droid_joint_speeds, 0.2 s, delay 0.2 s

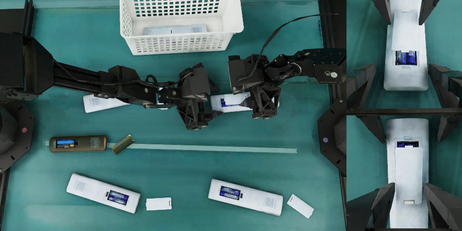R joints -25 -5 50 26 27 -52, 97 -170 40, -5 37 -93, 100 9 -1, 27. L joints 10 33 17 6 -19 -5, 92 -108 24, 11 -85 -52, -99 -13 0, 55. Camera -164 3 809, 26 0 -96, 1 -100 0

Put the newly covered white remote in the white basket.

[0.01, 0.03, 0.00, 0.02, -0.02, -0.02, 0.64, 0.00, 0.03, 0.01, -0.01, -0.03, 0.01, 0.00]
